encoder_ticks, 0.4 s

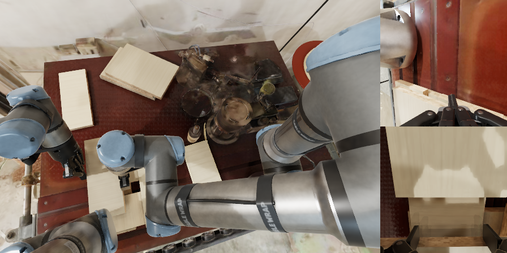R joints -8 -106 -120 -34 91 171, 201 144 52, 0 17 -99, -100 -1 0, 88. L joints -81 -86 -135 -85 93 -84, 203 275 68, -58 -5 -81, 81 1 -59, 0. Camera 88 0 747, 31 -18 -93, -23 -97 11
1958,838,681,1663,3088,3993,88,1127,1075,508,1080,3101,1095,0

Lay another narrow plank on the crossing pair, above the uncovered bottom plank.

2002,866,644,1685,3084,4042,88,1114,1126,463,1073,3086,1086,0
